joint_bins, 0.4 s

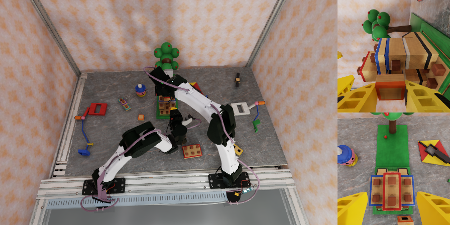R joints 42 119 116 -56 27 36, 428 -19 194, 63 -3 -78, -3 -100 1, 62. L joints -60 136 67 71 -73 92, 358 -47 93, 99 17 1, 1 1 -100, 31. Camera -175 4 956, 52 -3 -85, -5 -100 0

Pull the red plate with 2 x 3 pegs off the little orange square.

128 128 128 128 128 128 169 128 128 128 128 128 128 0
